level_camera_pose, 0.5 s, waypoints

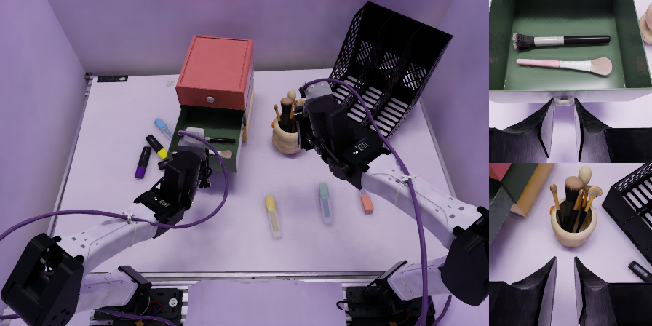R 123 722 550, -22 44 87, 97 -2 26, 19. L -135 808 504, 14 38 91, 99 0 -15, 21. Camera 942, -2 85 53, 100 3 0
R531681388478544587597498526019 L466702376514538591599500485021

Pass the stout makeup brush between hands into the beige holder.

R531680388477544587597498526019 L465703374511539591599501488044
